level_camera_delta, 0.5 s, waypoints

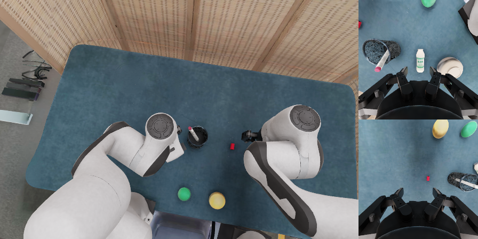R 293 847 144, 0 100 0, -98 0 19, 85. L -56 900 163, -3 100 7, -87 1 -49, 65. Camera 1021, 0 96 26, 100 0 0

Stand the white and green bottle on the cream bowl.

R500499502501500500501 L494514499500501502501
